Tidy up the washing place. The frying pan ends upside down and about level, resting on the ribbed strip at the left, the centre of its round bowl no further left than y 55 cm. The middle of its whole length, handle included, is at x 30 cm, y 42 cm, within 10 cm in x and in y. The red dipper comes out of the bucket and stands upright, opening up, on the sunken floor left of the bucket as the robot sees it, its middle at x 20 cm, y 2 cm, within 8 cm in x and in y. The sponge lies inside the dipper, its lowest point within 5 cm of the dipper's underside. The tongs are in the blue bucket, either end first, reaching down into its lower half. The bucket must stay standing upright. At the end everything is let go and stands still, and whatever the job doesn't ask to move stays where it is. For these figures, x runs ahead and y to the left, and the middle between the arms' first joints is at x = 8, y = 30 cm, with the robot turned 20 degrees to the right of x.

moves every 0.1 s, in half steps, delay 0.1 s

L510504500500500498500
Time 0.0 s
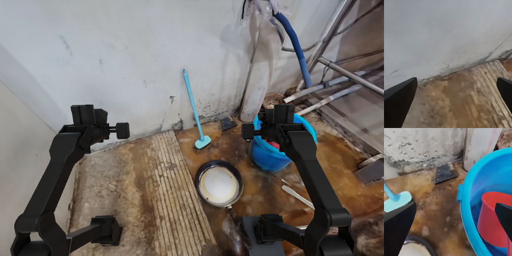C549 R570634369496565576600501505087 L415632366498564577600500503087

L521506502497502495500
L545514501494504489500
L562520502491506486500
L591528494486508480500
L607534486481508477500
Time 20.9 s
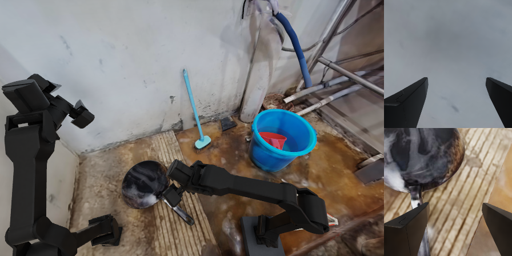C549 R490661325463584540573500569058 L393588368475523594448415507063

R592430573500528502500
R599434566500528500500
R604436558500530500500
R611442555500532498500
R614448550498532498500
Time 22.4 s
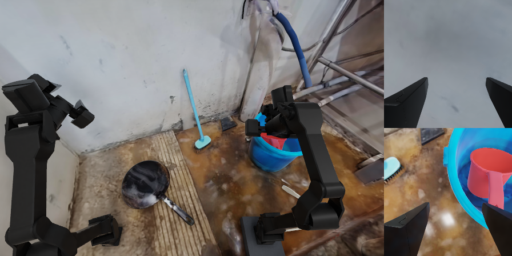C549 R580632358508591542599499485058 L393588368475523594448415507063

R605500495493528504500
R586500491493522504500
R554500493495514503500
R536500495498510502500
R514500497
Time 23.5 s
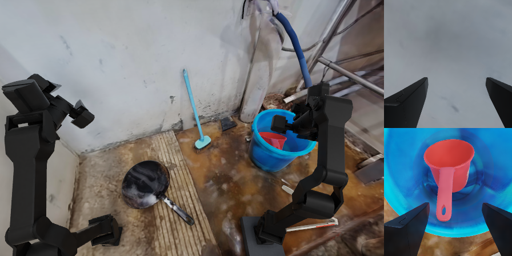C549 R600633357512593535595501467058 L393588368475523594448415507063

R499540523489506504500
R498558531487508507500
R497570535482506510500
R498574531480506510500
R498564521479504508494
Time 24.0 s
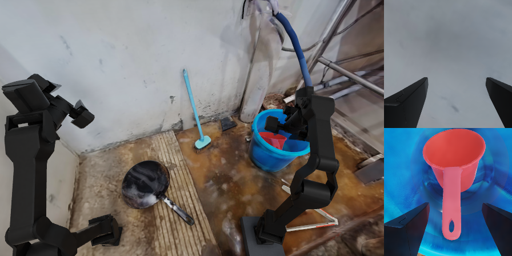C549 R599647364507597522593501463058 L393588368475523594448415507063

R500558510479504506494
R499552506481502506500
R500552502479502506500
R500540500483500506500
R500530498487500505500
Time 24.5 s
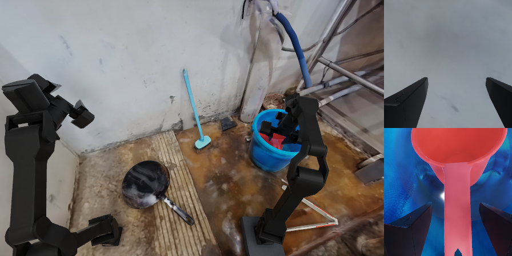C549 R599660365502600505592500461052 L393588368475523594448415507063

R502516500494500501460
R500506500498500500460
R500502500498500500463
R500500500500500500474
R500500500500500500474
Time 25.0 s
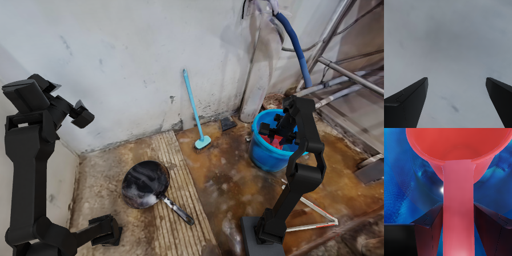C549 R598661365501600503592500461028 L393588368475523594448415507063

R500502498498500500474
hold
hold
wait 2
R500490500506500499490
R500478502511500496490
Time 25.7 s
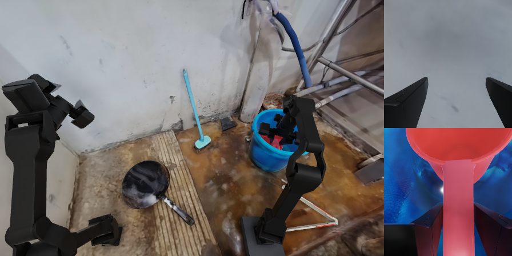C549 R598661365501600503592500461028 L393588368475523594448415507063

R503452504525500493490
R503430504534500489490
R502414487539502490490
R502406471539502490490
R503400444539502490490
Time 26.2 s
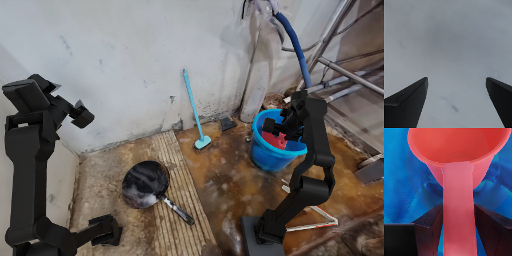C549 R599644363509595530592503461027 L393588368475523594448415507063

R499398425539504490490
R484402411539500490490
R469406406541494490490
R438416417543480489490
R416424427545470489490
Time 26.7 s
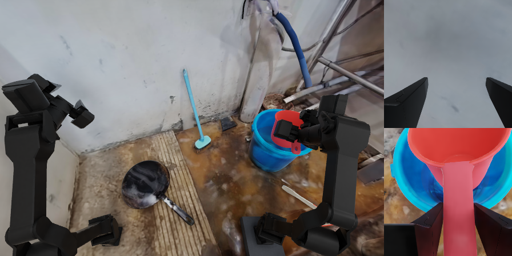C549 R593620342515578561594508467027 L393588368475523594448415507063

R396442440544456493490
R387454447542446496490
R396508450526446497490
R408554449512448498490
R432598457494460499490
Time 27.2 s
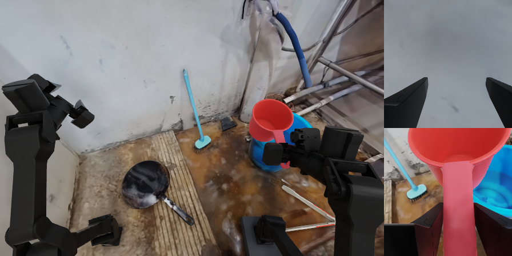C549 R568617328486558581599509511027 L393588368475523594448415507063

R450618465485470499490
R466632472479478498490
R476632472477482499490
R482630471477484497490
R483630469477484497490
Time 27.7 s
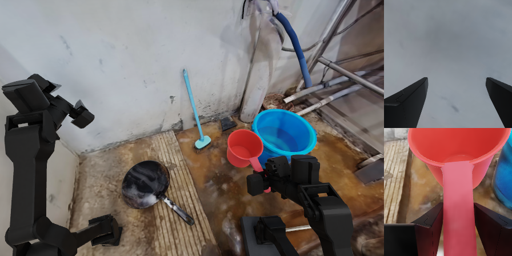C549 R559648320471570565595511530027 L393588368475523594448415507063

R488616472481488496490
R493602475485492497490
R496576480491494498490
R499558486496496499490
R500546490
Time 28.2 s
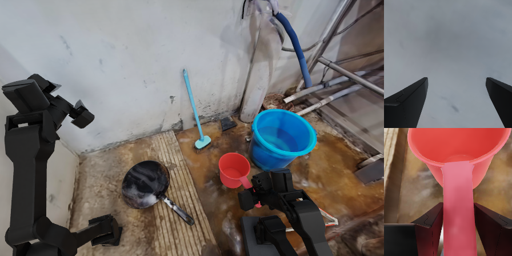C549 R557672315469580552593513535027 L393588368475523594448415507063

R500544492498498500490
R501542494
R501540494
R501534496
R502528498
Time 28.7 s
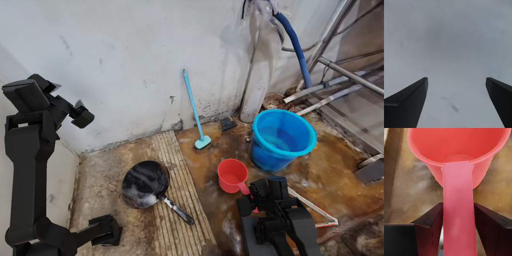C549 R557682313469579553592513536027 L393588368475523594448415507063

R502514500
R500506498
hold
hold
hold
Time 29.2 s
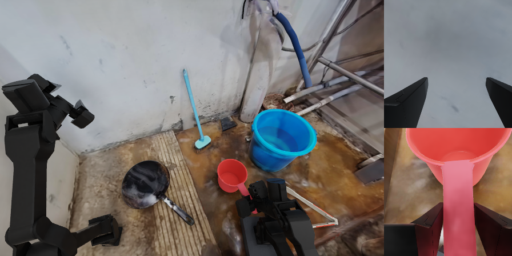C549 R557684313468579553592513536027 L393588368475523594448415507063

hold
R500500500500500500520
R500500500500500500520
R500500500500500500519
hold
hold
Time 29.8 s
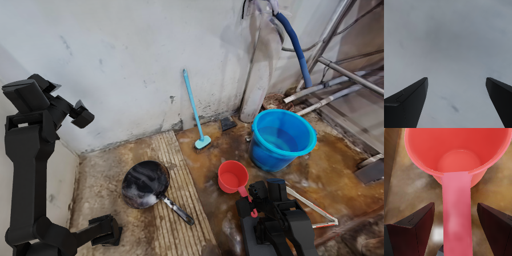C549 R558684313468579553592513536045 L393588368475523594448415507063

hold
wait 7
R500490500
R500480500
R500456500500500500509
R502436500500500500509
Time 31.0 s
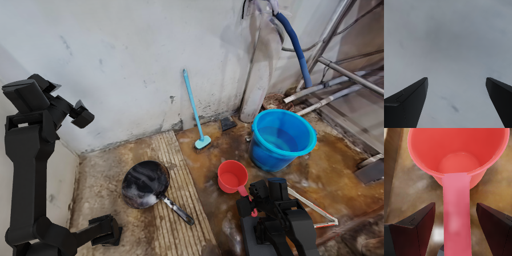C549 R557680313468579553592513536050 L393588368475523594448415507063

R524432505492510491510
R543440512483518485505
R578474513465530477500
R604502511452540473500
R622514506448540476500
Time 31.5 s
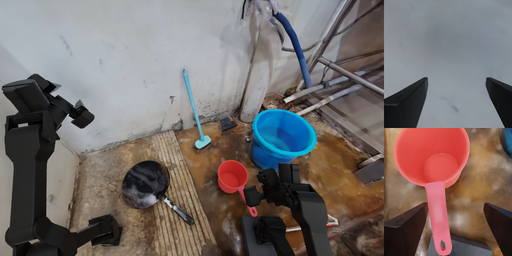C549 R571669315489592538599505515061 L393588368475523594448415507063

R631512502449538480500
R634514495455532489500
R633514489460528492500
R633514481466526495495
R630514478471520498495
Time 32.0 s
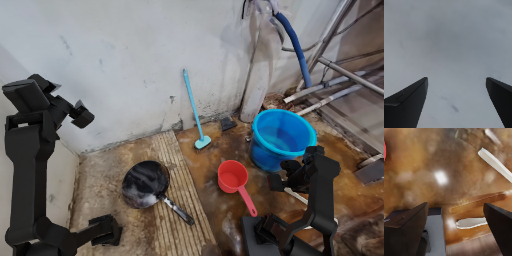C549 R604673313504600500599496487056 L393588368475523594448415507063

R631516471477518499486
R628518468480516500488
R621522463484514499483
R614524460485512499494
R592522461487510498486
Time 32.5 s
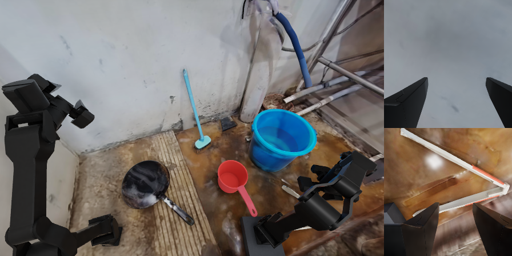C549 R635678305503599483596493474022 L393588368475523594448415507063

R572520465490508500500
R546514474494504501493
R529510482
R513506491
R505502497
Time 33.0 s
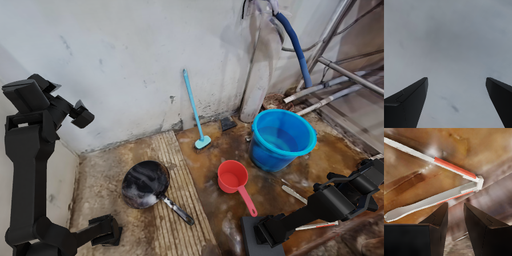C549 R646682299502598479595492471020 L393588368475523594448415507063

hold
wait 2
R500512498498502500500
R500522498
R500548492494502501490
R500566488492502502490
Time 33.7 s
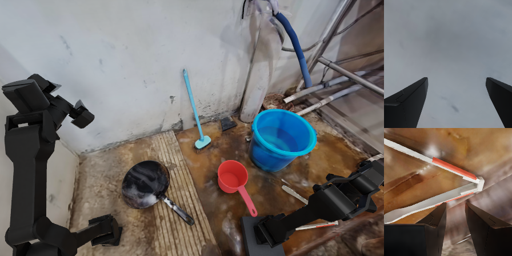C549 R646686299501597477595492471011 L393588368475523594448415507063

R500574488490502502500
R502570487492500502500
R502558487
R500548488
R504536497
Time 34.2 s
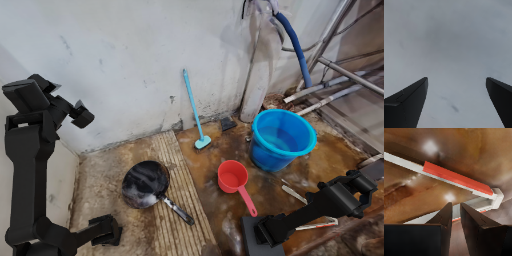C549 R646702296500596472595491470009 L393588368475523594448415507063

R506530509
R510516527
R512506536
R514496540
R512494540
